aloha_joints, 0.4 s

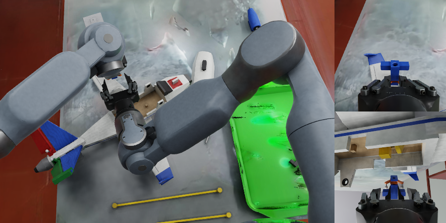R joints -154 -77 89 101 -76 -28 -82, 594 8 114, 92 -5 -38, 5 100 -2, 58. L joints -31 -70 68 -79 -151 26 -66, 626 8 109, 38 -4 -92, -5 -100 3, 18. Camera 113 41 900, 38 -16 -91, -38 -92 0
[-0.535, -1.226, 1.189, -1.377, -2.634, 0.446, -1.158, 0.17, -2.687, -1.349, 1.559, 1.759, -1.333, -0.493, -1.433, 0.56]

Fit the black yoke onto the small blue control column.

[-0.535, -1.226, 1.189, -1.377, -2.634, 0.446, -1.158, 0.00, -2.601, -1.219, 1.517, 1.953, -1.383, -0.413, -1.381, 0.57]
